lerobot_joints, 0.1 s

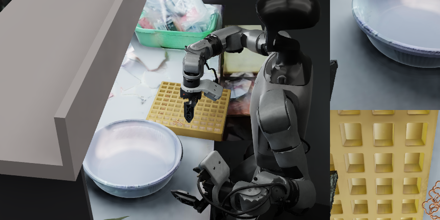R joints -68 -46 63 -3 -15 -37 85, 242 -79 71, -2 1 -100, -8 100 1, 68. L joints 23 20 72 -39 -22 45 -80, 163 284 159, 89 -35 -28, -36 -93 2, 82. Camera -7 999 917, 23 -76 -60, -96 -29 0
{"right_j1.pos": -67.9, "right_j2.pos": -46.5, "right_j3.pos": 63.5, "right_j4.pos": -3.0, "right_j5.pos": -14.8, "right_j6.pos": -37.1, "right_j7.pos": 84.7, "right_grip.pos": 83, "left_j1.pos": 23.0, "left_j2.pos": 20.2, "left_j3.pos": 72.5, "left_j4.pos": -38.8, "left_j5.pos": -22.0, "left_j6.pos": 44.6, "left_j7.pos": -79.8, "left_grip.pos": 100}

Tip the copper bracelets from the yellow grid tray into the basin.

{"right_j1.pos": -67.8, "right_j2.pos": -44.8, "right_j3.pos": 64.1, "right_j4.pos": -1.2, "right_j5.pos": -17.8, "right_j6.pos": -36.8, "right_j7.pos": 82.7, "right_grip.pos": 82, "left_j1.pos": 23.0, "left_j2.pos": 20.2, "left_j3.pos": 72.5, "left_j4.pos": -38.8, "left_j5.pos": -22.0, "left_j6.pos": 44.6, "left_j7.pos": -79.8, "left_grip.pos": 100}
